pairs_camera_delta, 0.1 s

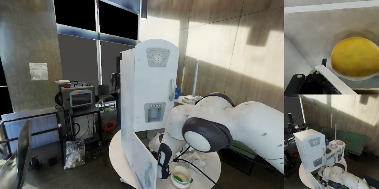R 44 431 900, -24 55 80, -94 6 -32, 81. Camera 747, 3 -97 -24

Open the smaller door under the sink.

position x=+46 y=-17 z=-74 rotation rx=-2.6 ry=+0.3 rz=-0.2 grip=-1
